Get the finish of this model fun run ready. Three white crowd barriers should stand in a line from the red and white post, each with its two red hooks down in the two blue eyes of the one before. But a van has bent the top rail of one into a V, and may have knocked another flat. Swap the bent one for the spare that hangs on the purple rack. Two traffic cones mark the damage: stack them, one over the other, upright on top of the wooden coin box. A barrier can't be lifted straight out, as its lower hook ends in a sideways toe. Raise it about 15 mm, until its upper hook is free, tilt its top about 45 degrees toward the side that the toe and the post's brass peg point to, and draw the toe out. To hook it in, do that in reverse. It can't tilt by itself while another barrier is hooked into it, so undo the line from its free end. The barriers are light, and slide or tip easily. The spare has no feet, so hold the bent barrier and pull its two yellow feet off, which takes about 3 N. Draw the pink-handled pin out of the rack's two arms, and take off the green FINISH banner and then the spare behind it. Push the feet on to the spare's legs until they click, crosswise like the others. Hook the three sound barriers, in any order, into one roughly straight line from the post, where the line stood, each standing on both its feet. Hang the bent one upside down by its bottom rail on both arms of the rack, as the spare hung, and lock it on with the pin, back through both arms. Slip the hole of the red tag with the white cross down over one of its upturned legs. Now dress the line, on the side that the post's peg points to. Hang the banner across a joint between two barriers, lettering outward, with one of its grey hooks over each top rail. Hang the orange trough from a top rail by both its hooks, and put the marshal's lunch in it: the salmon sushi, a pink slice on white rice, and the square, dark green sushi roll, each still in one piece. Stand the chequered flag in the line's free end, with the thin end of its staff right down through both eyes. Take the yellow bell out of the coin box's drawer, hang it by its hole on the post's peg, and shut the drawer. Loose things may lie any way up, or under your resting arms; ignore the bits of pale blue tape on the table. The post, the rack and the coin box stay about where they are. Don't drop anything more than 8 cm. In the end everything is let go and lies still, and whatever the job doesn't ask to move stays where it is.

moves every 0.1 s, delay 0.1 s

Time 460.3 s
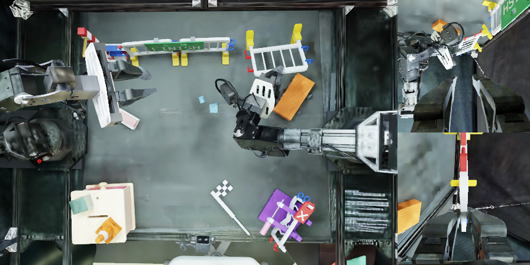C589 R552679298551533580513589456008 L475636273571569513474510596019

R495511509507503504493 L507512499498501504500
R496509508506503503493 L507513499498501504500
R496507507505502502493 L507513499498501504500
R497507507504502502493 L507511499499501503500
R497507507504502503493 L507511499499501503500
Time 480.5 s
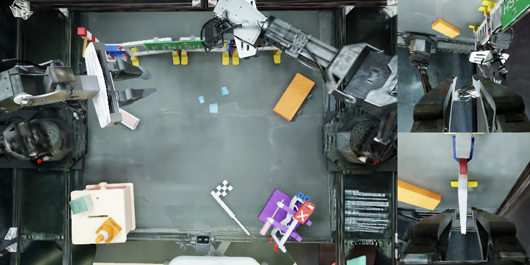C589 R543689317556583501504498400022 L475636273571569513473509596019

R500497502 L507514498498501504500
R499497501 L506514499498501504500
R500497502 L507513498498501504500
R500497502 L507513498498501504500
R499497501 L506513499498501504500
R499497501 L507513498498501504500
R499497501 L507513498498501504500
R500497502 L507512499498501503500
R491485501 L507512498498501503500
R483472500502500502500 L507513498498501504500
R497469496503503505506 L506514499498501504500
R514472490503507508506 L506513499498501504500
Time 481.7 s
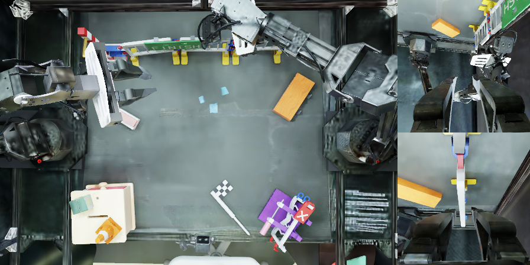C589 R541684317555583501503499400023 L475636273572569513473509596019

R521476491503508509500 L507514498498501504500
R528485489503509509500 L507513498498501504500
R533495485503511509500 L507513499498501504500
R532499484503510509500 L507514498498501504500
R531505482503510509500 L507512498498501504500
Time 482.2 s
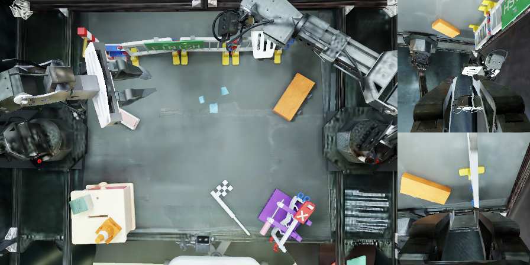C589 R551678311545589498491503400027 L475636273571569513473509596019

R531511480503511509500 L507513498498501504500
R531513480502511509500 L507512498498501503500
R529517479502510508500 L507512498498501503500
R528521479502511507500 L507513499498501504500
R526523479502510507500 L507513498498501504500
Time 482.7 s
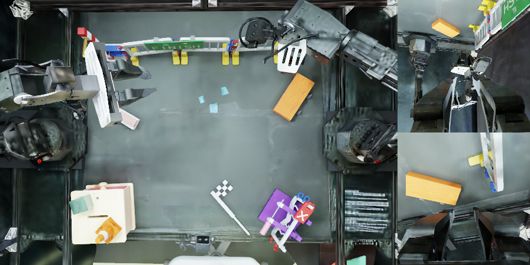C589 R564683302533594496475504403027 L475636273571569513473509596019

R525524478501510506500 L507513499498501504500
R525525478501510506500 L507512499498501503500
R524527478501510506500 L507514498498501504500
R524527477501510505500 L507513498498501504500
R522525478501510505500 L506513499498501504500
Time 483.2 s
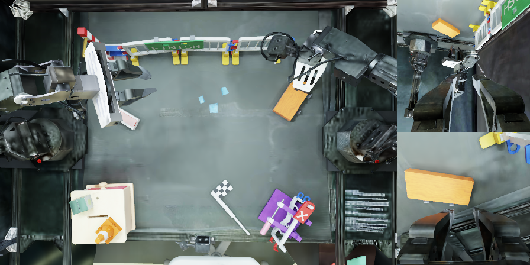C589 R574693293523597494461504408027 L475636273571569513473509596019

R519522480501509504500 L507513498498501504500
R516518485500507503500 L507513499498501504500
R513515487500506502500 L507512499498501503500
R511513489500505501500 L507512498498501503500
R510512490499505501500 L507513498498501504500
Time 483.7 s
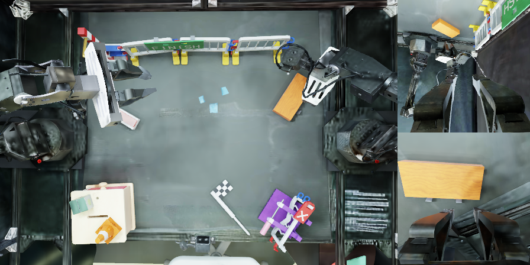C589 R581700286516598494452503412027 L475636273571569513473509596019

R509511492499504501500 L507514498498501504500
R507509493500504501500 L506514499498501504500
R507508494500504500500 L506513499498501504500
R506508494499503500500 L507514498498501504500
R504507495 L507513498498501504500
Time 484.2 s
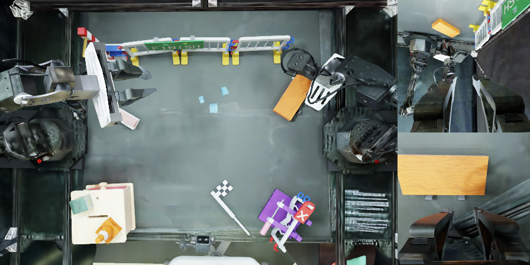C589 R584703283514599494448502415027 L475636273571569513473509596019

R503505497 L506513499498501504500
R503504499 L507513498498501504500
R501503500 L507513499498501504500
R499502501500501500500 L507512499498501504500
R499502501 L507512499498501503500
R500502501 L507513498498501504500
R500502501 L507512499498501503500
R500502500 L507512499498501504500
R500502500 L507513499498501504500
R500502501 L507512499498501503500
R500503500 L507512499498501503500
R500503500 L507513499498501504500
R500502500 L507514499498501504500
R501502500 L507513499498501504500
R500502500 L507513499498501504500
R500502500 L507513499498501504500
R500502500 L507512499499501503500
R501502500 L506512498498501504500
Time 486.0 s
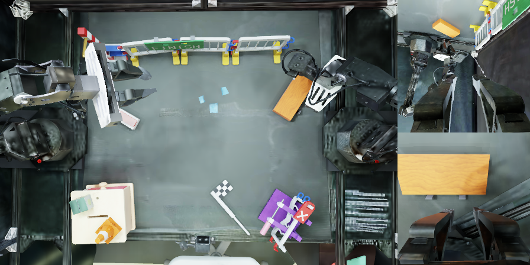C589 R584704282513599494447502415027 L475637273571569513473510596019

R501502500 L505510499499501503500
R500502500 L505509498
R500502500 L505508499
R500502500 L505508499
R500502500 L505508499
R501502500 L505508499
R501502500 L505508499
R500502500 L505508499
L505508499
L504505499
